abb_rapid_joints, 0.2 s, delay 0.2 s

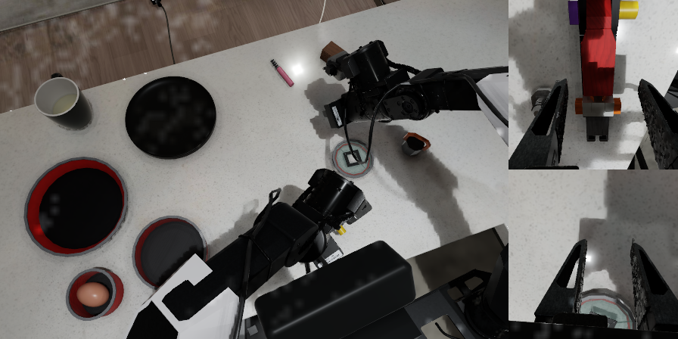R joints 13 105 -70 8 -3 6, 439 -247 63, 46 9 -88, 8 -99 -6, 33. L joints -65 129 -108 46 14 19, 225 -85 83, 6 -29 -96, -98 -18 -1, 54. Camera 186 51 718, 29 -13 -95, -41 -91 0
T_ROB_R: MoveAbsJ [12.7,105.4,-70.0,7.8,-3.4,6.4], vmax, fine, tool0;
T_ROB_R: g_MoveTo 32.9;
T_ROB_L: MoveAbsJ [-65.2,128.7,-108.4,45.9,13.8,19.5], vmax, fine, tool0;
T_ROB_L: g_MoveTo 53.5;

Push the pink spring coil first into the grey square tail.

T_ROB_R: MoveAbsJ [13.6,110.9,-60.8,-23.1,-4.0,2.2], vmax, fine, tool0;
T_ROB_R: g_MoveTo 33.4;
T_ROB_L: MoveAbsJ [-65.4,128.6,-108.4,45.6,14.0,19.3], vmax, fine, tool0;
T_ROB_L: g_MoveTo 54.0;
